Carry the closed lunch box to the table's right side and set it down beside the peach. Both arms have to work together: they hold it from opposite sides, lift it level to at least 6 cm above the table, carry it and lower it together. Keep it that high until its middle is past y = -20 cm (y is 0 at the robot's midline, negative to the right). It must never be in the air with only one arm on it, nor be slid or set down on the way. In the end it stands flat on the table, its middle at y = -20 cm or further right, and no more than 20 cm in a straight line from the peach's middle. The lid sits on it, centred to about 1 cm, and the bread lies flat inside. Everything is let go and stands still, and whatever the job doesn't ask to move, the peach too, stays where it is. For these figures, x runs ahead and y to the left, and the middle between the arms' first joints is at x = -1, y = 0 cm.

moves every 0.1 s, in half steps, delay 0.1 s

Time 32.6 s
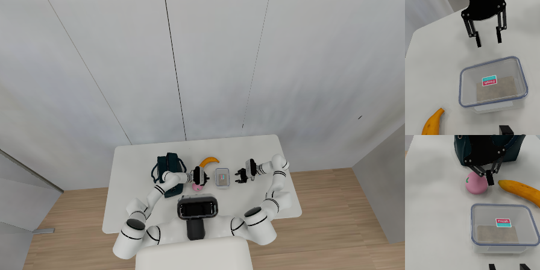C556 R549830390441580509502491600038e581757334 L506830391560574530500538408000e425767323

R506500504 L505504508
R506502502 L506500504e491488515
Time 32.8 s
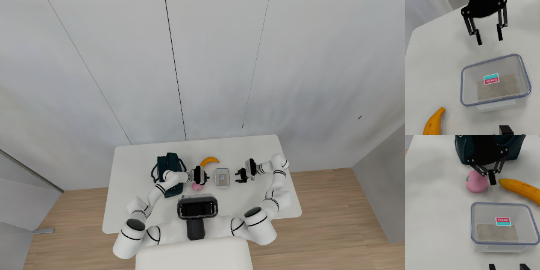C556 R549830391441580508501490600038e581756335 L506831392560574530499539408000e425766324

Le487490511
L496498504
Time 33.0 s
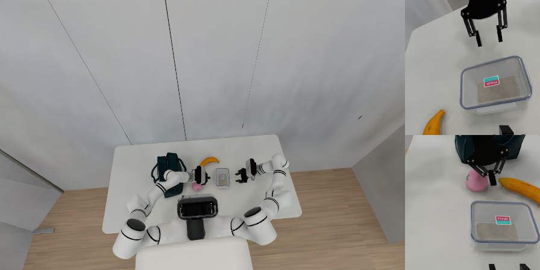C556 R549830391441580508501490600038e581756335 L506831392560574530499539408000e425766325

hold
hold
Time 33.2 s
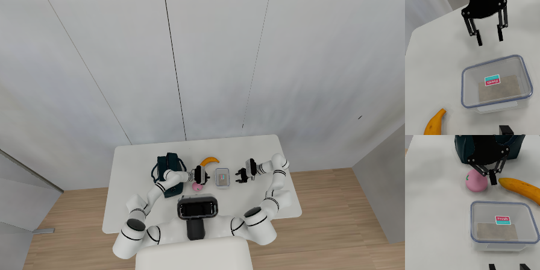C556 R549830391441580509501490600038e581756335 L506831392560574530499539408000e424765326

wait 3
R494516501 L504516500
R488532501 L510534501
R474550500 L524552498
